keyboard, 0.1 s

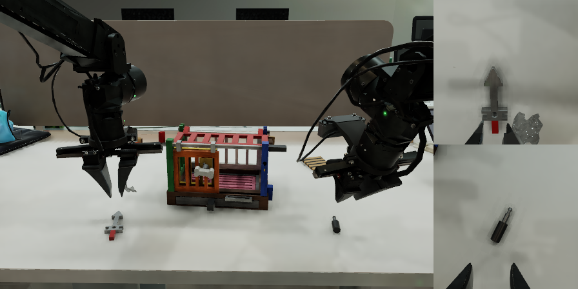R 210 264 522, -10 88 46, 96 -2 26, 31. L -176 279 573, 2 100 2, 99 -2 10, 17. Camera 343, 0 32 95, 100 0 0

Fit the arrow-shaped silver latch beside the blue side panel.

R> a3 r1 x1 L> d1 x1
